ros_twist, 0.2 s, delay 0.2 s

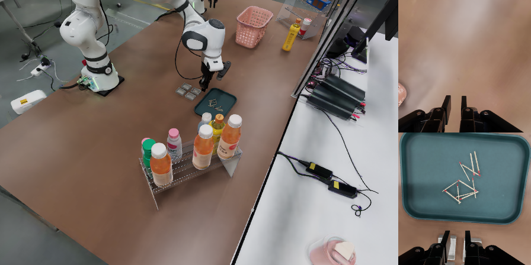R 530 -327 87, -6 0 -100, 5 -100 0, 23. L 320 124 292, 4 -7 -100, -80 -60 1, 18. Camera 888 -1139 884, -24 54 -81, 87 49 6

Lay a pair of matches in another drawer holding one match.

right_twist: {linear: {x: 0.166, y: -0.039, z: -0.035}, angular: {x: 0.02, y: -0.10, z: 0.23}}
right_gripper: {position: 0.023}
left_twist: {linear: {x: 0.000, y: 0.000, z: 0.000}, angular: {x: 0.00, y: 0.00, z: 0.00}}
left_gripper: {position: 0.018}
